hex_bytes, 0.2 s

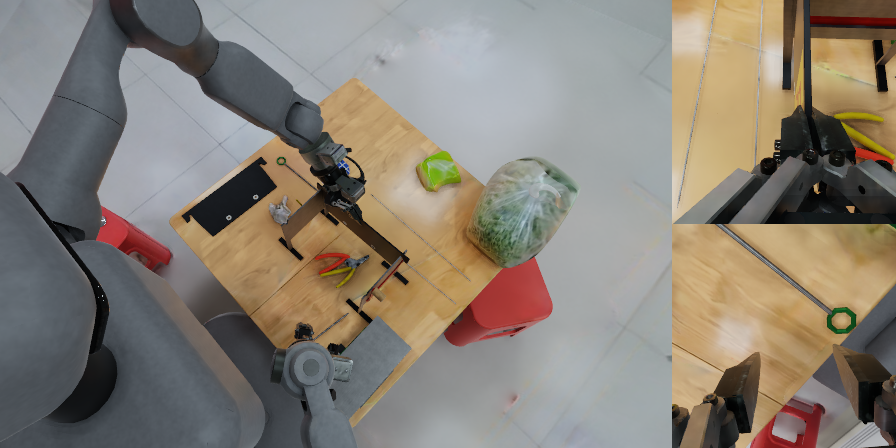R -89 1017 111, -14 95 27, -19 24 -95, 52. L 61 939 389, 47 77 -44, -68 0 -73, 4. Camera 1111, 0 93 38, 100 0 0

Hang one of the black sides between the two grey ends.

8008008008008008006A47F8801809800800800B86
